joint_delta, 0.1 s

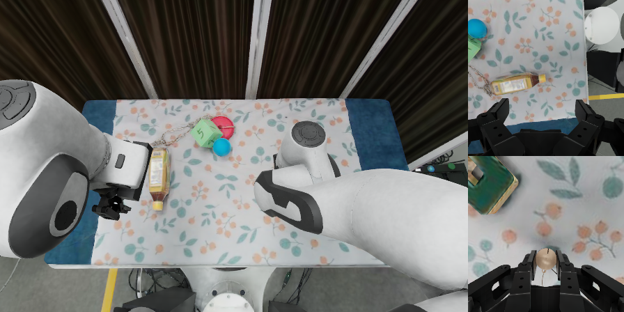R joints 11 18 5 -137 -5 155 34, 485 -107 52, 1 0 -100, -85 -52 -1, 24. L joints 0 -42 0 -153 -1 113 46, 337 248 322, 4 -1 -100, -100 1 -4, 85. Camera 216 10 858, 38 6 -92, 13 -99 -1

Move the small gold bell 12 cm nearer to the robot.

R495482509484513490493476
